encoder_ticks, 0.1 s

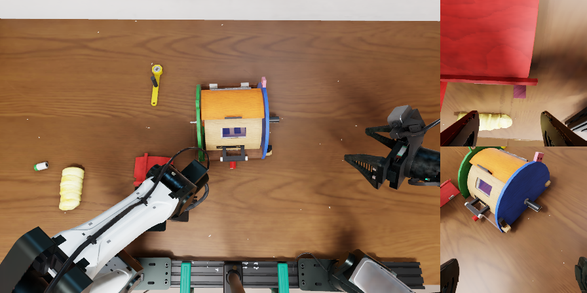R joints -32 75 62 -74 -58 -72, 254 -245 231, 49 69 -53, 71 -67 -21, 83. L joints -40 82 39 -68 -25 45, 146 229 60, 3 54 -84, -100 -1 -4, 45. Camera 63 34 786, 32 0 -95, 1 -100 0
1680,2898,2749,1204,1390,1230,83,1591,2986,2493,1279,1761,2566,45

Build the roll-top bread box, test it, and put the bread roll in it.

1680,2898,2749,1204,1390,1230,83,1615,2987,2461,1306,1760,2600,44
